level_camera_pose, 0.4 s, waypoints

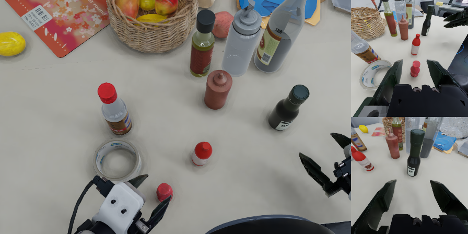R 259 587 178, -45 43 78, 87 0 49, 69. L -32 565 100, 59 43 69, 77 -3 -64, 48. Camera 668, 0 93 38, 100 0 0
R565647294455543578587500549069 L492641275559543569577497436048

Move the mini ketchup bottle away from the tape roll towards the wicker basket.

R565647294455543578587500549070 L488647269559549564574499433049
